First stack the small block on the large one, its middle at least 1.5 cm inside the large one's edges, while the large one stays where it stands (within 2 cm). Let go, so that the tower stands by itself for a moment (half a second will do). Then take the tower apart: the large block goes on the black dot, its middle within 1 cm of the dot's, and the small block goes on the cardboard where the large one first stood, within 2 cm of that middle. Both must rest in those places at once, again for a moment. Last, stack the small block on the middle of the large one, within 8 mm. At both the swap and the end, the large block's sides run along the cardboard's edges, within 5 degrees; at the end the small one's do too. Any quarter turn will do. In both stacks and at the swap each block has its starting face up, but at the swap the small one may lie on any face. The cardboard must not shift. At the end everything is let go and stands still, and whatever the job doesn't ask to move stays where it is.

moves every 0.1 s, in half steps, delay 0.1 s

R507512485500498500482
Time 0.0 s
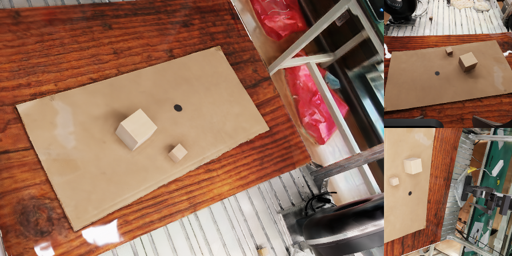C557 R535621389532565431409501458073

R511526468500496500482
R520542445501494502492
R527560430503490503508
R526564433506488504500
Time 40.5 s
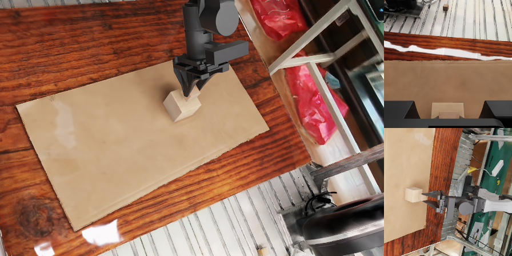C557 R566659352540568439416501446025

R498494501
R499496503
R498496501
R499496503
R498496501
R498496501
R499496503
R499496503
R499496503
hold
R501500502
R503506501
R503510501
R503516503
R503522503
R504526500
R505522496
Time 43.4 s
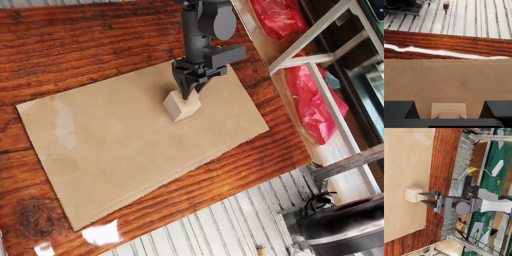C557 R567663352540568439416501446025

R500498500500500500540
R500500500500500500540
R500500500500500500522
hold
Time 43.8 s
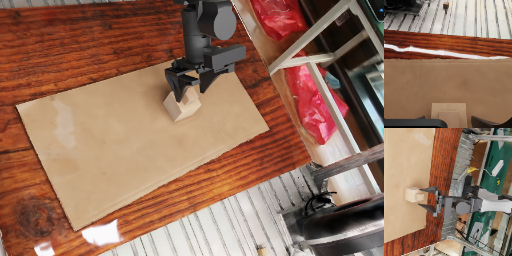C557 R567663352540568439416501446071

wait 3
R495464508
R489430517
R477414534
R468394551
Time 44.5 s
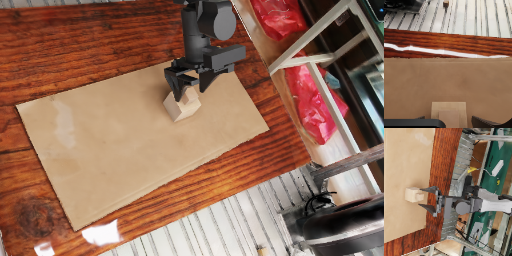C557 R566662354539570440416501446072

R469398548
R470428545
R472468540
R472496540508500505500
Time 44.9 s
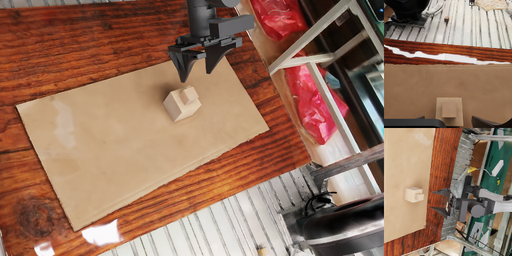C557 R564648357542564436416500446072

R472498538509500507500
R475484535506500504500
R477468530
R480462527
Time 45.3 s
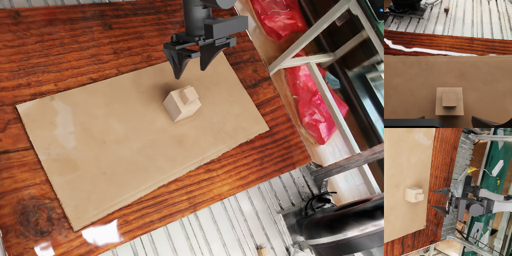C557 R562652360540568439416501446072

R483468522
R484476519
R484482519
R484482519
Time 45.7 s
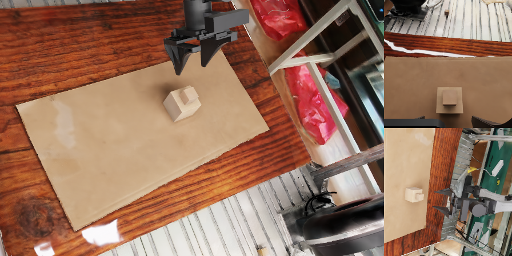C557 R562650361540567438416501446072

R486480518
R488480513
R490488508
R493498505
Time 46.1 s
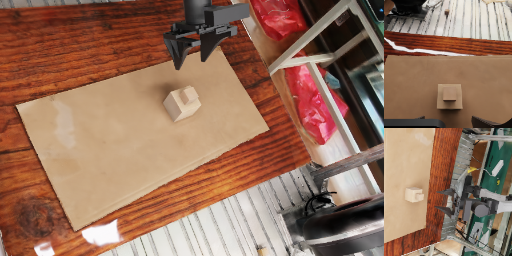C557 R560647363540568438416501446072

R496504501
R496504500
R499502498
hold
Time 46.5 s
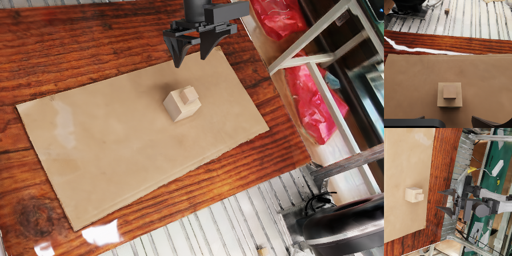C557 R560647364540568439416501446072

hold
hold
hold
hold
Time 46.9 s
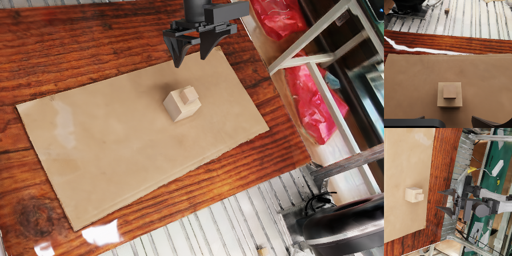C557 R560647364540568439416501446072

hold
hold
hold
hold
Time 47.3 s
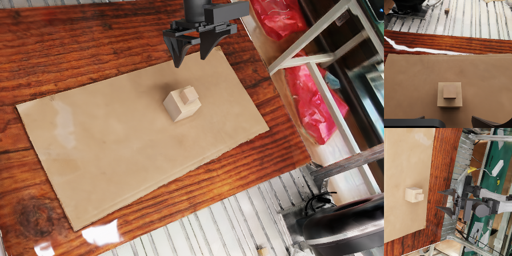C557 R560647364540568439416501446072

hold
hold
hold
hold
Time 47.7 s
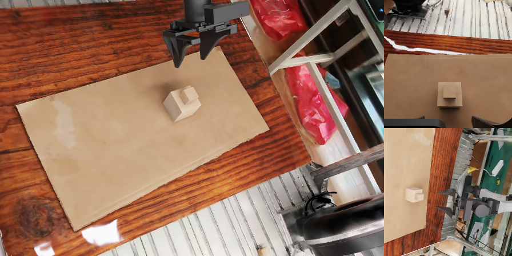C557 R560647364540568439416501446072

done
